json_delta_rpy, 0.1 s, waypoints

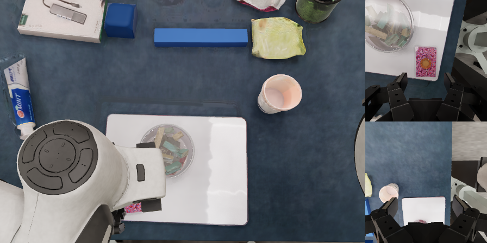R 328 -251 306, -2 -1 -100, -100 -1 2, 85. L 256 101 118, 1 0 -100, -99 -17 -1, 60. Camera 192 -13 781, 28 2 -96, 6 -100 0

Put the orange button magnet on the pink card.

{"done": true}
